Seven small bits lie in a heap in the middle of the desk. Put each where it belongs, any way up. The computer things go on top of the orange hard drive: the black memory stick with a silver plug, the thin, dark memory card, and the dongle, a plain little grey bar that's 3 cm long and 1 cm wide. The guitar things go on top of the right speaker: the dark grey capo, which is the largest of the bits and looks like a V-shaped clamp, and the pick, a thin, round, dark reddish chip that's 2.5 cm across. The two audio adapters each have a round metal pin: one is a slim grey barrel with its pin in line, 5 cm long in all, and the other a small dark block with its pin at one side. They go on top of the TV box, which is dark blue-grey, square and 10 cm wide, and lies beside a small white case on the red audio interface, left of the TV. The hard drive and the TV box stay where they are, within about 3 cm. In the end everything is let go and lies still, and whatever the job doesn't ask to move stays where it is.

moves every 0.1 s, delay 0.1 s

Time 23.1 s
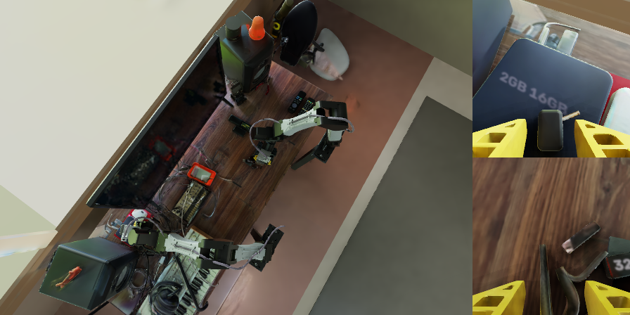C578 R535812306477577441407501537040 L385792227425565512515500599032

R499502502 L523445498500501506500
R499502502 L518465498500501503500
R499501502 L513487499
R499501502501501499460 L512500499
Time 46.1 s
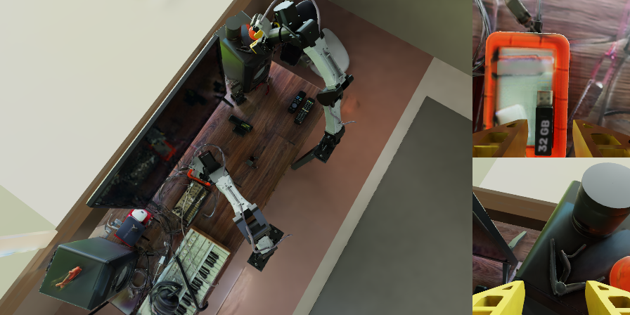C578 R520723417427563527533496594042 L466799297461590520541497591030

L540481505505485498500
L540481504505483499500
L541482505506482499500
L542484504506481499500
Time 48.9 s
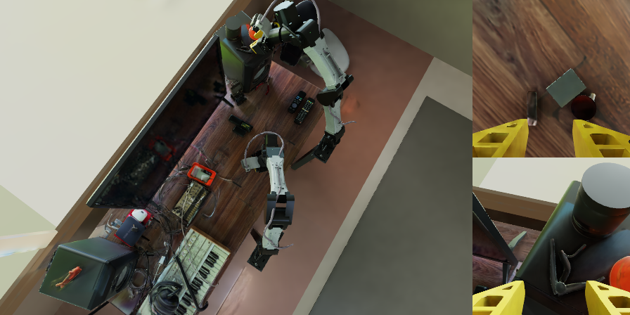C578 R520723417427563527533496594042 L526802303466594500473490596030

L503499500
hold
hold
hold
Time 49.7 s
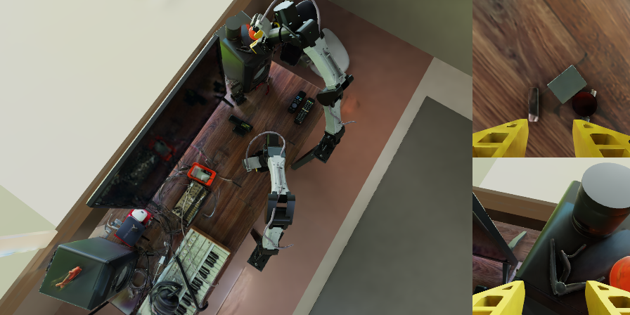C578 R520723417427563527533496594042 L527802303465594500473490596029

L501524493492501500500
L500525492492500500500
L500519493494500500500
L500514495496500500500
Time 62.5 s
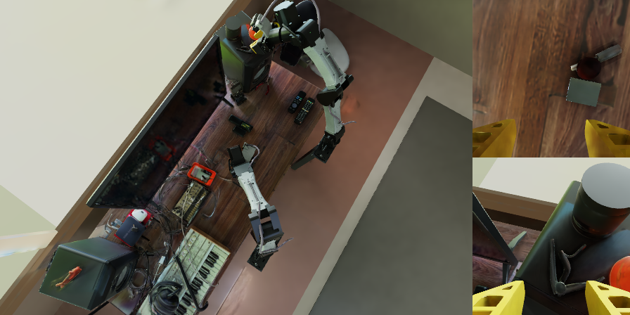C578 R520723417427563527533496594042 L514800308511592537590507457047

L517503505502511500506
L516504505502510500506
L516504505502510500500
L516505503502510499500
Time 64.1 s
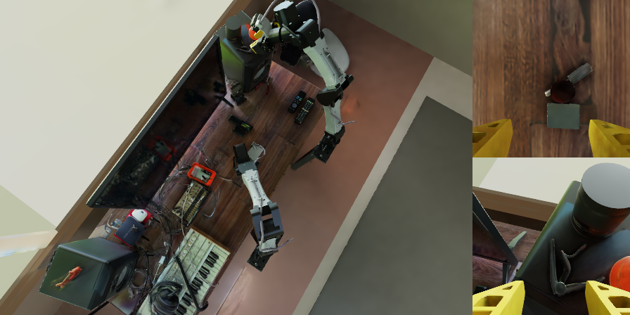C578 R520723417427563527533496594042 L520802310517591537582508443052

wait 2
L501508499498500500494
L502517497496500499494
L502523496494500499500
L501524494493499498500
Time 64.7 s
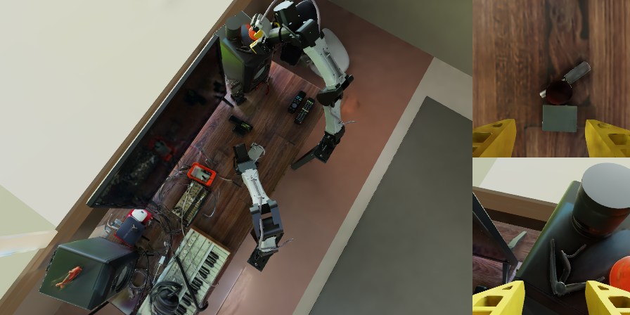C578 R520723417427563527533496594042 L521805309518592534582505443047

L501518496495499499500
L500513497496499499500
L500508498
L500506499498499500500
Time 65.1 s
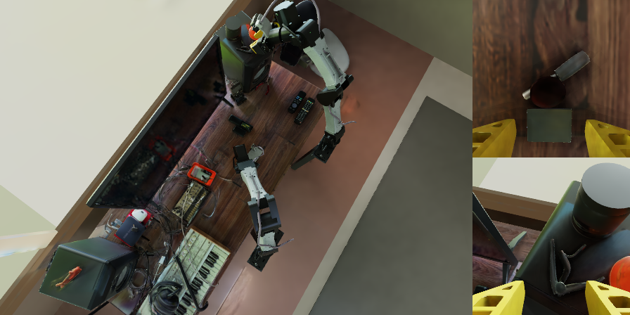C578 R520723417427563527533496594042 L521812307520594528582500443047

L499503500
hold
hold
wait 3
L499501500500499500460
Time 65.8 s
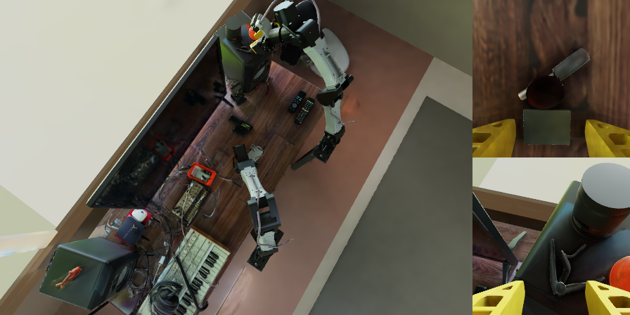C578 R520723417427563527533496594042 L522813307520594528582500443047

L499501500500500500460
L499501499499500500471
L499501499499500500471
L500501500499500500471
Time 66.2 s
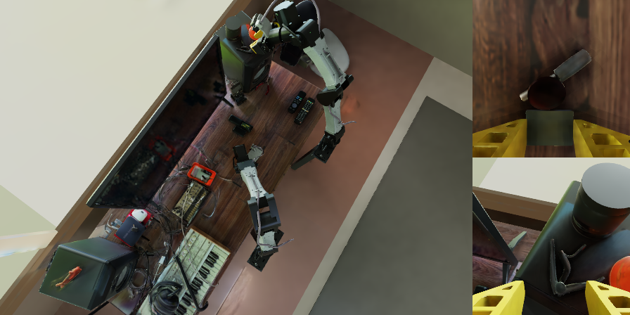C578 R520723417427563527533496594042 L521813307520594528582500443030

L499492502502500501490
L498483505504500502490
L497475506506500502490
L497467508508500503490
L496461511511500503490
L496455513513500504490
L494454503507500502490
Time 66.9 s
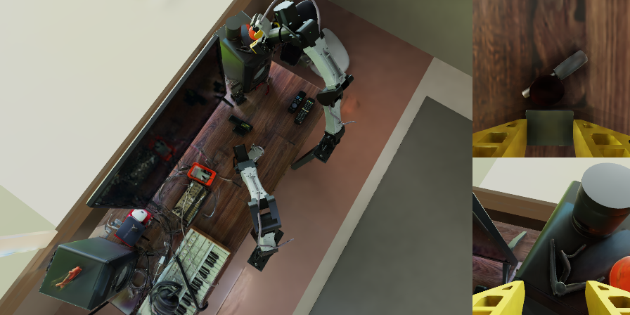C578 R520723417427563527533496594042 L521810307519594530582502443030

L493456494501499501490
L491456492500500500490
L487454497502500501490
L486459503506500502490
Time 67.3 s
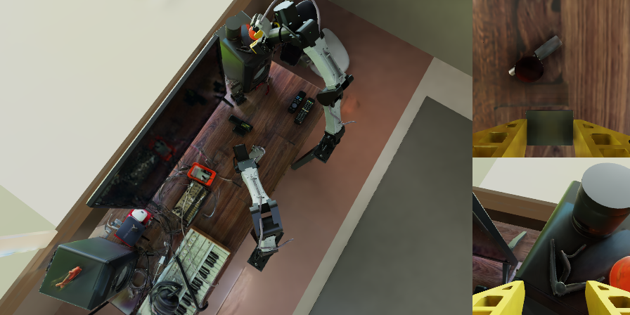C578 R520723417427563527533496594042 L522804302522595521582494443030

L489466509509500503490
L492473510509500503490
L493475509508500502490
L493475509508500502490
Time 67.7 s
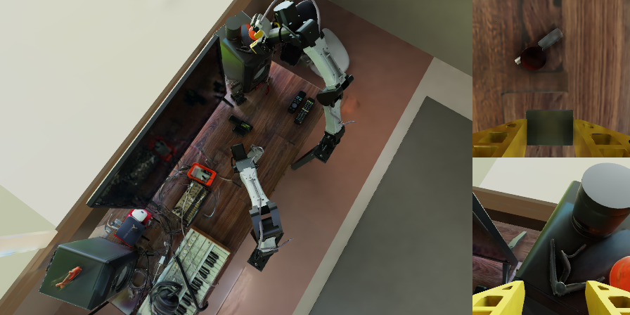C578 R520723417427563527533496594042 L521801301521595521582494443030

L493475509508500502490
L494478508507500502490
L497485505504500501490
L499494501
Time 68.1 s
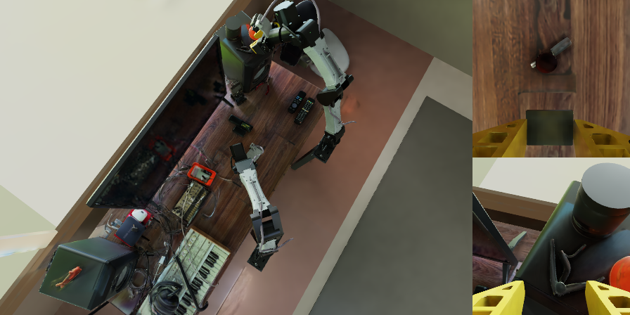C578 R520723417427563527533496594042 L519795303519594527582499443030

hold
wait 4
L493500499499495500490
L486500498497490500490
L476498497496483501490
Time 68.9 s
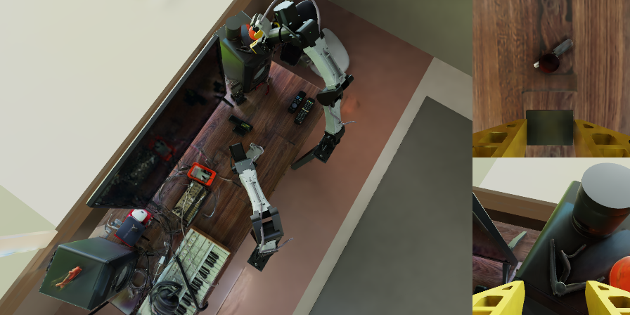C578 R520723417427563527533496594042 L518794303519594527583498445030

L470497498495477501490
L466499497494474502490
L464501497493472502490
L464504496493472502490
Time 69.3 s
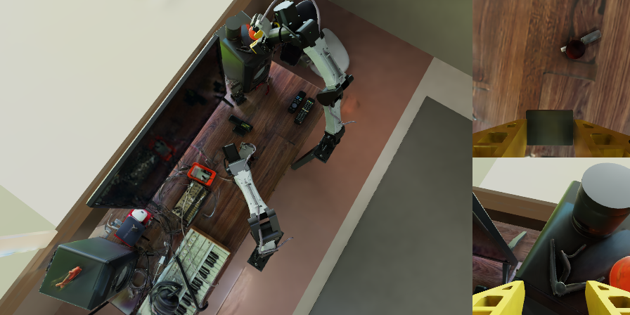C578 R520723417427563527533496594042 L510791302514595528592497461030

L463507495492471502490
L463511494492471502490
L463512494492471502490
L463511494493471502490
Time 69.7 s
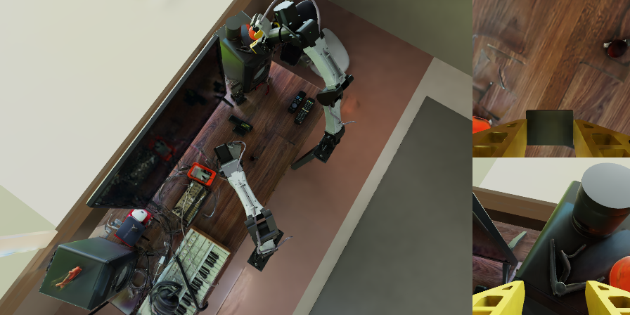C578 R520723417427563527533496594042 L499789302506596528599497487030

L463511494494470502490
L463512493494470502490
L462513493494470502490
L462513493495470502490
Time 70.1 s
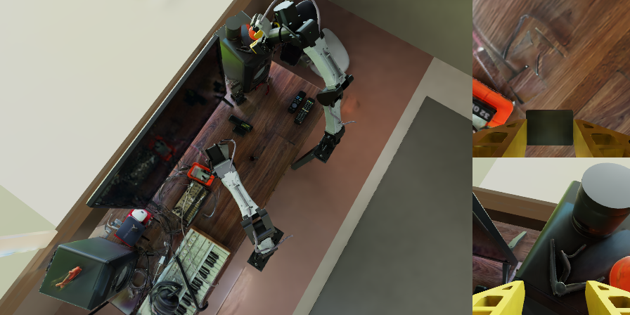C578 R520723417427563527533496594042 L488788301498596526599498515030

L462514493496470502490
L463514493496470503490
L462514494497470503490
L461515494498470503490
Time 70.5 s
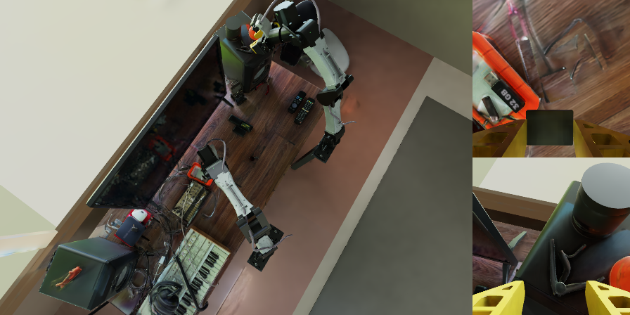C578 R520723417427563527533496594042 L478788299490597524591499541030

L460515494499470503490
L461516493499470503490
L461516494499470504490
L461521494500470504490
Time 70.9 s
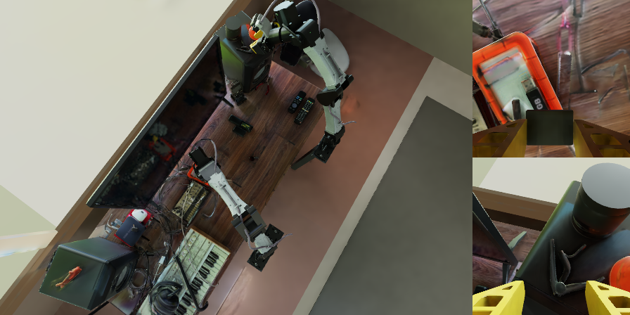C578 R520723417427563527533496594042 L465789298481596522574499567030

L460525494500471504490
L472523493499478502490
L480529494497484502490
L485531498497489502490
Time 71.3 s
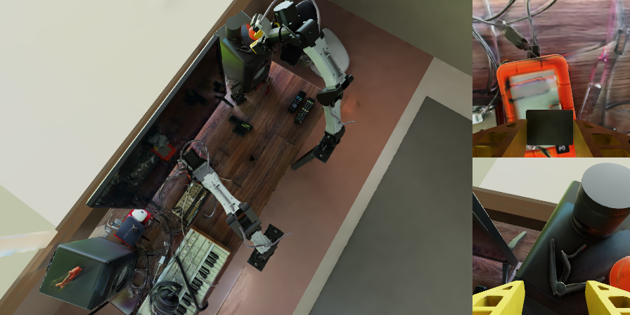C578 R520723417427563527533496594042 L456793298475594521558497581030

L488535497497492502490
L491537494495493500490
L495534490494494499490
L497534489493495499490
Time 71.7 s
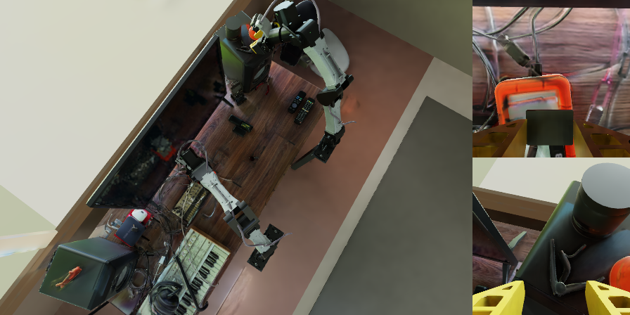C578 R520723417427563527533496594042 L453795300472593523555496584030

L498534490493496499490
L499535489493496499490
L499536489493496499490
L500536488493496499490
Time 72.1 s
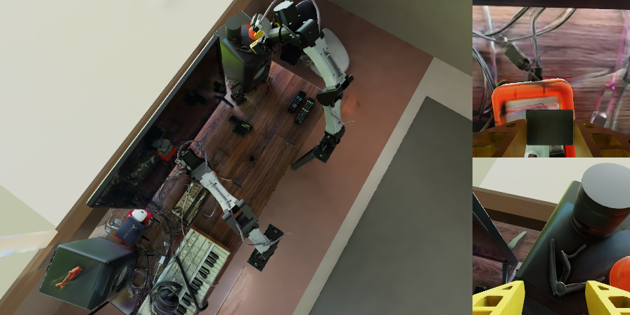C578 R520723417427563527533496594042 L452798300471593523554496584030

L500536489492496499490
L500533488492497498490
L500530488493497499490
L500526489493497499490
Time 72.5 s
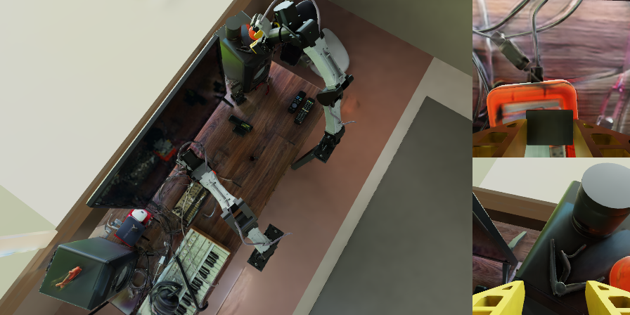C578 R520723417427563527533496594042 L452801300471593522553496584030

L500524489493497499490
L500524489493497499490
L501524489493497499490
L501521490494497499490
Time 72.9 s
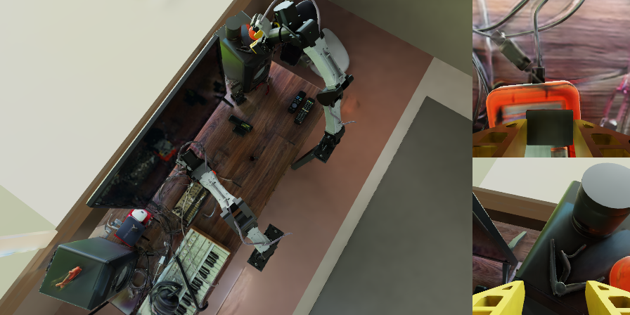C578 R520723417427563527533496594042 L452803300471594521553497585030

L501513493496498500490
L500505497
hold
hold
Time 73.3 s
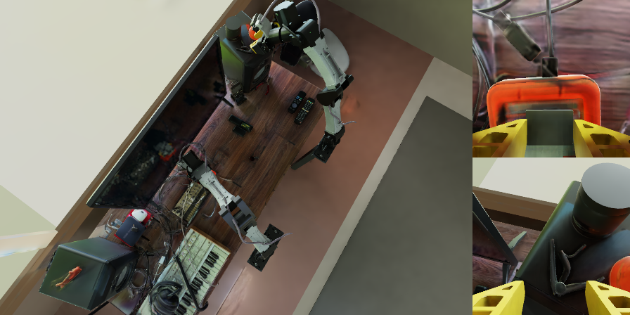C578 R520723417427563527533496594042 L452807297472595516551501586030

hold
hold
L501500501501500500517
L501500501501500500517
L501499501500500499515
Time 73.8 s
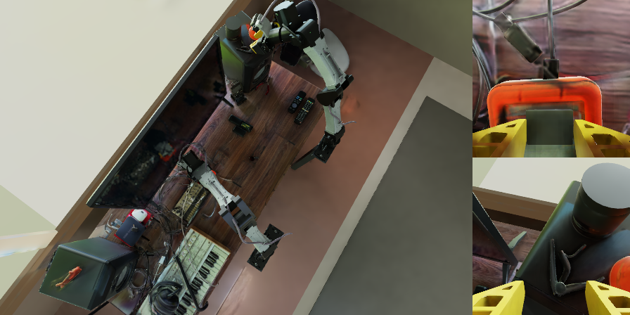C578 R520723417427563527533496594042 L452808297471594516551501586045

L501498501
L501498502
L500498502
L499488503502501501500
L498480505504501503500
L497472506506501504500
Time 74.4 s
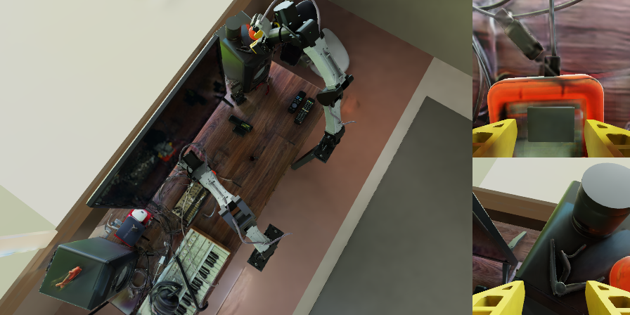C578 R520723417427563527533496594042 L452808297471595515550501586046

L496465507507501505500
L495458507508501506500
L495455507509501507500
L511460510507498506500
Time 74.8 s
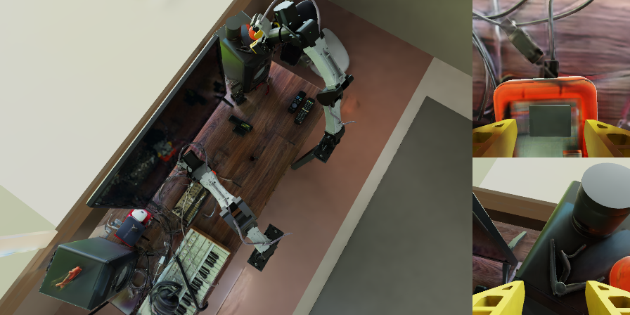C578 R520723417427563527533496594042 L452804297469594517550500586046

L526468512506495504500
L528477510504495503500
L535482510503493503500
L536483506503491503500
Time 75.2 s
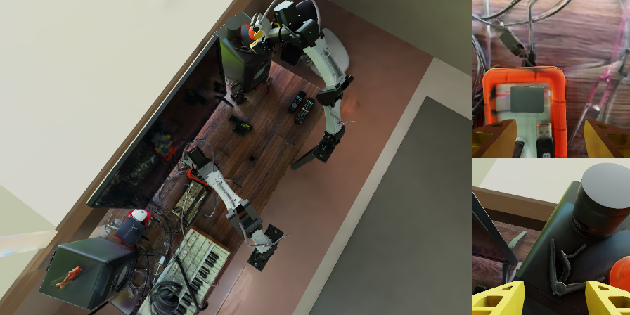C578 R520723417427563527533496594042 L458798301467592520548498588046

L534482505503490503500
L536479507504489504495
L536480507504488504495
L534482506504489504500
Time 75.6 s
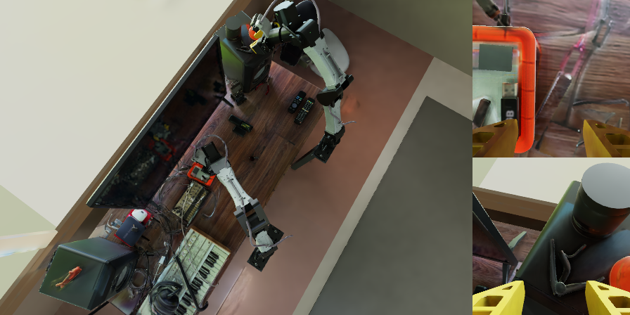C578 R520723417427563527533496594042 L471797304465592518542498591043

L535484506504489504500
L535486505504488504500
L533486505504488504500
L534488506505488504500
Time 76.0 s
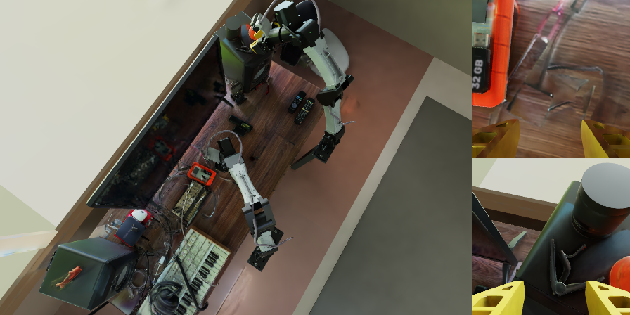C578 R520723417427563528533496594042 L484796307463592515535498594042

L535489506505487504500
L533489505505488504500
L534492506505488504495
L534494508505488505495
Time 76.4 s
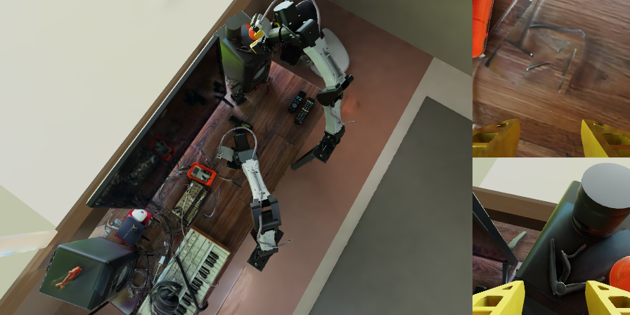C578 R520723417427563528533496594042 L499796309461591512525498597039

L531496509505488505500
L532500512505488505500
L532504513505488504500
L530504512505489504500
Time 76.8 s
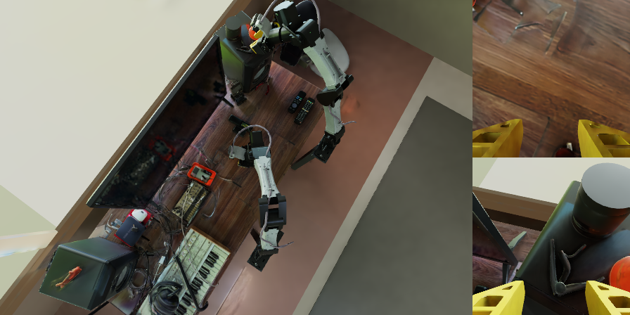C578 R520723417427563528533496594042 L511798311457590510517497599037

L529503512505489504500
L524501512506490504500
L521501512506491504500
L517501510505492504500
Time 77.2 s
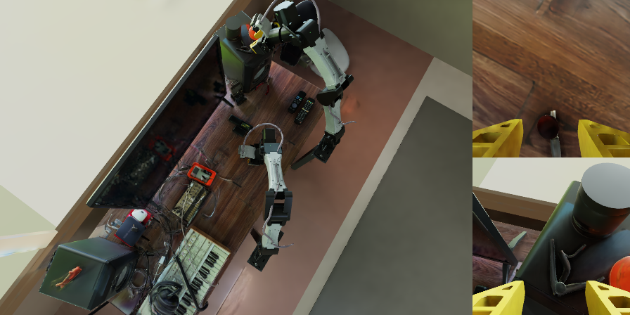C578 R520723417427563528533496594042 L520800313456589508509495599037

L513500509504494503500
L508498508504496503500
L506498507503497503495
L506497507503497503495
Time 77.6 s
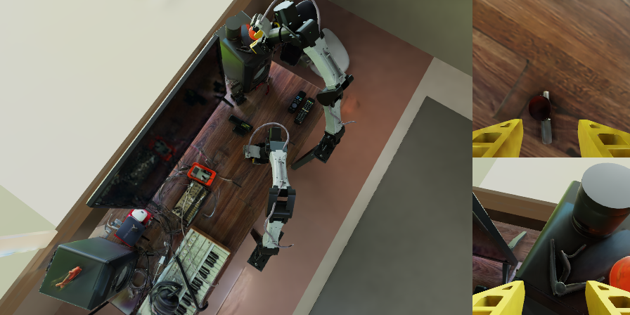C578 R520723417427563528533496594042 L525801315454589508504493600035

L508498507502498503500
L509499506502498503500
L508499507502498503500
L507499506502498503500
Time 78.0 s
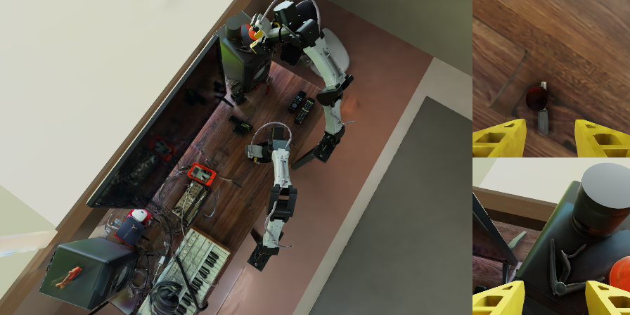C578 R520723417427563528533496594042 L528802315454588507502493600033

L504498506503499503500
L502497505502499503500
L500497505502500502500
L500497505
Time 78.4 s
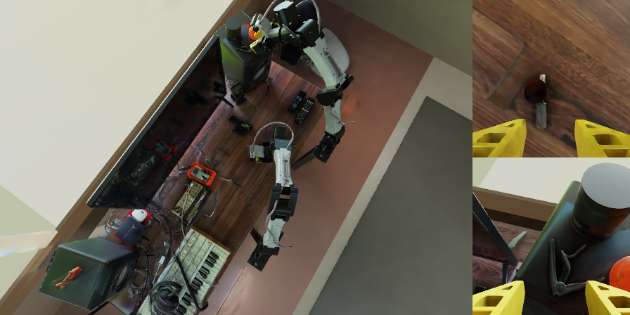C578 R520723417427563528533496594042 L529802315453588507500493600033

L500497505
L500497504
L500497504
L500498503
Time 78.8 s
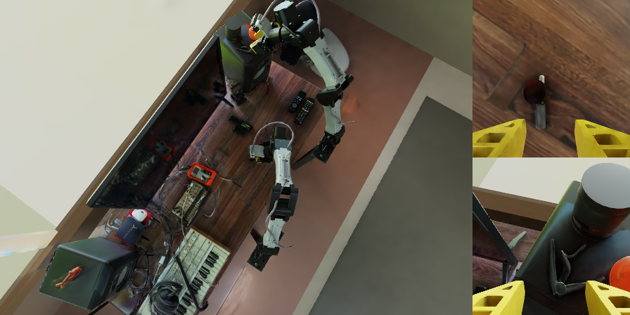C578 R520723417427563528533496594042 L529802316453588507500492600033

L500499502
hold
hold
L501509499498500501493
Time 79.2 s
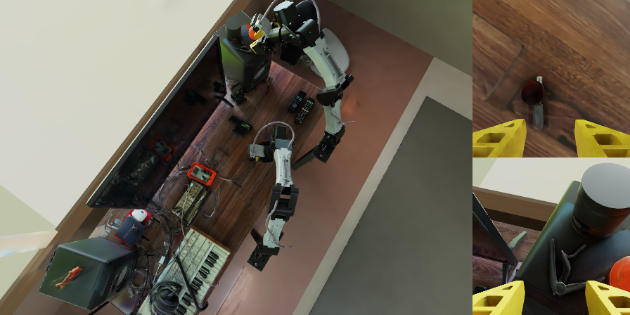C578 R520723417427563528533496594042 L529802316452587507500492600033

L501517498495500501493
L501523496493500501500
L500525494493499500500
L499519494495499500500
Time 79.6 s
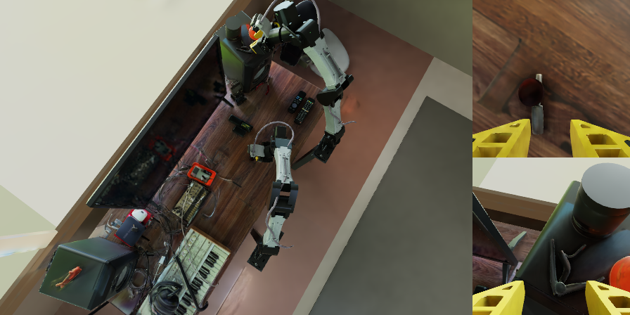C578 R520723417427563528533496594042 L529807316451587504501496600026

L499514495496499500500
L500509496
L500508496498499500500
L500504497
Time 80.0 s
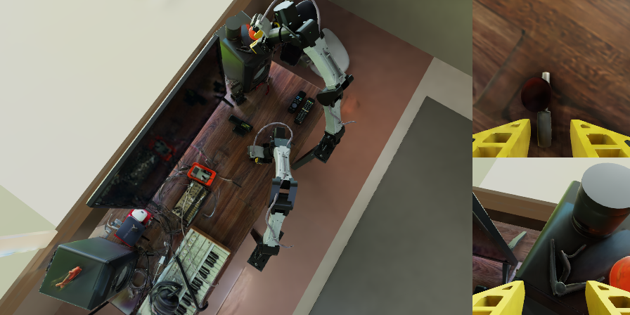C578 R520723417427563528533496594042 L529812315450587500501501600026

L500503497
L500502497
L500501498
L500501498
L500501498
L500501498499500500474
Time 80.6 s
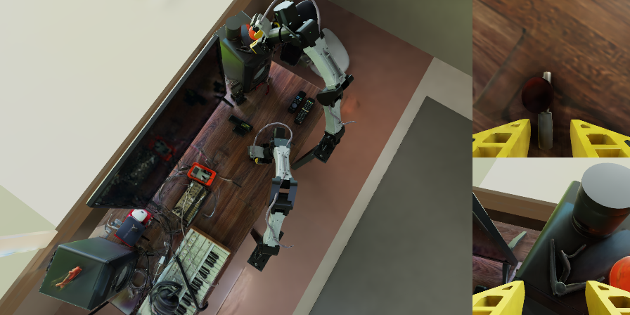C578 R520723417427563528533496594042 L529813315450587499500501600026

L500501498499500500474
L500501498499500500492
L500501498499500500492
L500501499499500500492
L500492501502500499492
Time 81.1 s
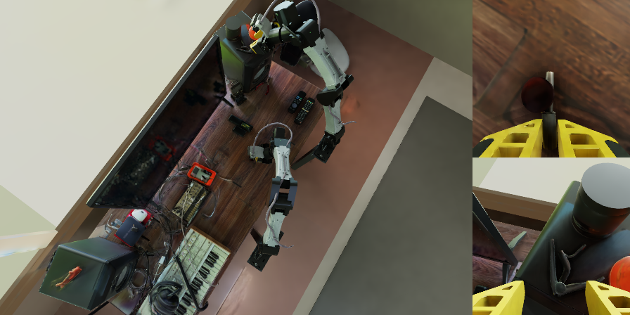C578 R520723417427563528533496594042 L529813314450587499500501600009

L501483504505500499492
L501476506507500499492
L501468508509500498492
L501462509511500498492
L501457510512500498492
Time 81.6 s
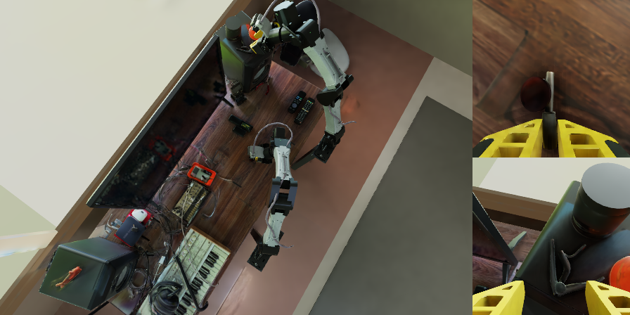C578 R520723417427563528533496594042 L529811315450587500500500600009

L509457504506500499492
L516460499500500500492
L521462500498500500492
L522468503499500499492
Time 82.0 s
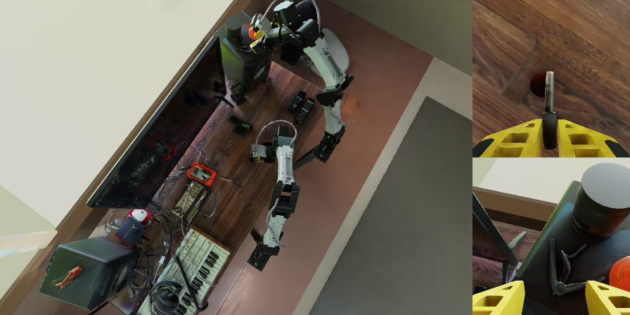C578 R520723417427563528533496594042 L532800313450587499501501600009

L512484503
L505497502
hold
hold
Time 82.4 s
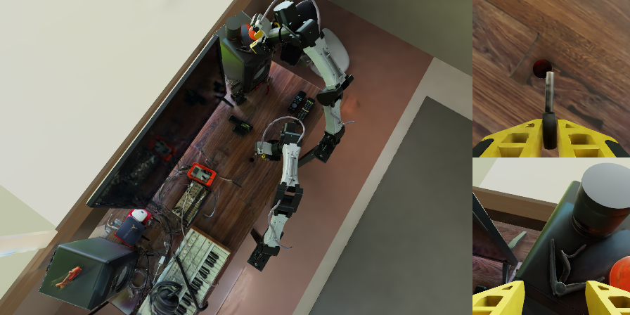C578 R520723417427563528533496594042 L536794314450586499501502600009

hold
hold
L489495493
L477490485
L467486476500500500492
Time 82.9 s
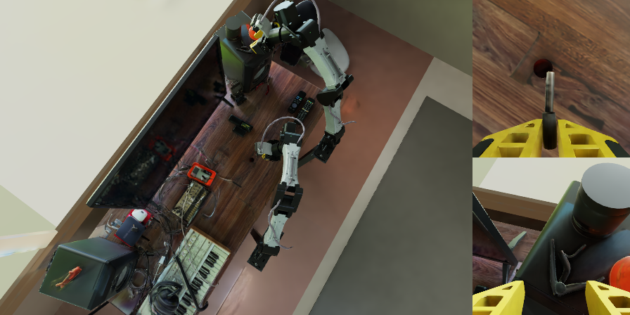C578 R520723417427563528533496594042 L535795313450586498501503600009

L461476474
L461471475
L462473475
L462476473501502502492
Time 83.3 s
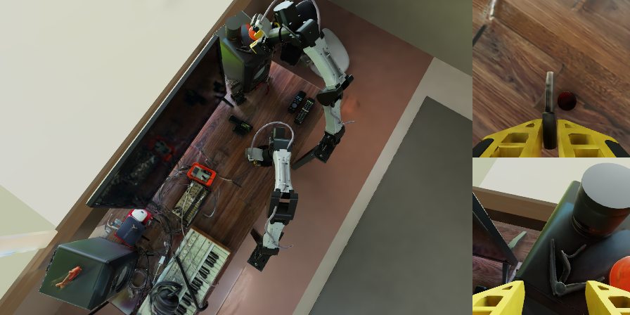C578 R520723417427563528533496594042 L524792306451587497498503600008

L462478473500502502492
L461478472500503503492
L460478473500503503492
L460478471500503503492
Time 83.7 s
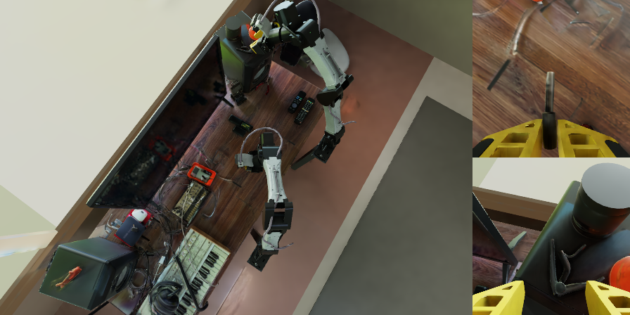C578 R520723417427563528533496594042 L513787298451587497497502600008

R504499492 L461480471500503503492
R509498484 L461481470499503503492
R515495476499499499500 L462482471499503503492
R521484468 L461484471499503503492
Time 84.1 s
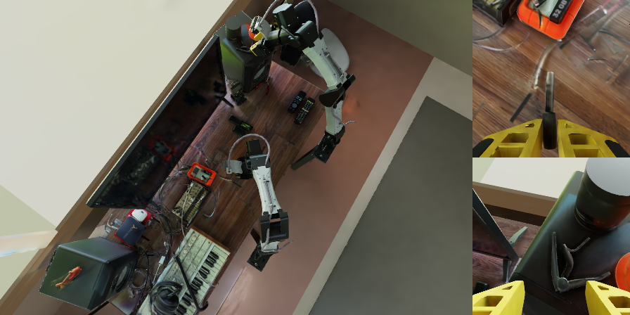C578 R521727415429565526533498595042 L500783291450587497497502600008

R523479462502498501500 L462485470499504503492
R523482458 L463486469499504503492
R520487458502498500500 L464488468499504502492
R519493459501498499500 L464489469499504502492
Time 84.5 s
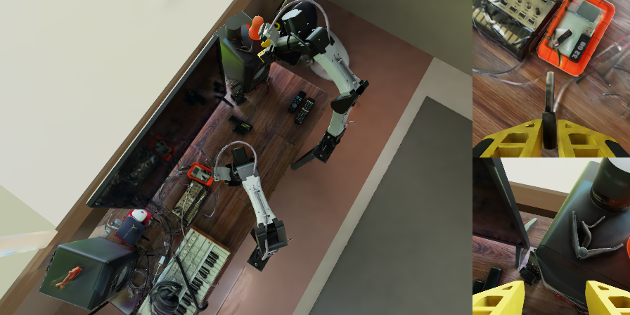C578 R528723405428565524531498595042 L487780283449586497496501600008

R519496461 L466491469498504501492
R517501461500499499500 L467493470498504501492
R515505460500499499500 L468494470499505501492
R513507460500499499500 L468494470499505501492
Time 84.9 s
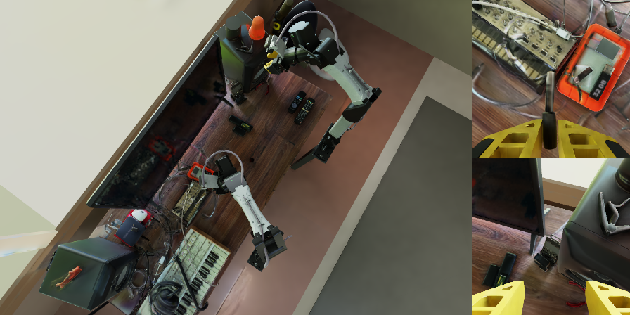C578 R534723390429567521526497596042 L473778274447585497495501600008

R510513462500499499500 L468494470499505500492
R507517464500499499500 L468494471499505500492
R505521466499499498500 L470495471499505500492
R502524468 L470495472499505501492
